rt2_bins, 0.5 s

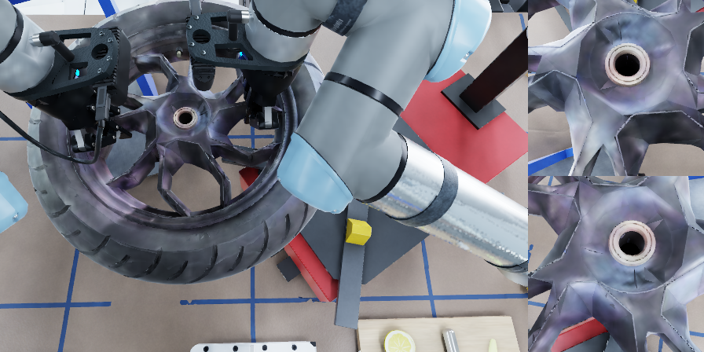R 483 -10 322, 1 20 -98, 99 14 3, 14. L 459 186 323, 6 -20 -98, -100 -3 -5, 14. Camera 211 -19 794, 33 -2 -94, -3 -100 1

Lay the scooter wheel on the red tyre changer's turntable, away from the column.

0 116 109 125 129 132 115 255 127 110 126 127 133 116 255
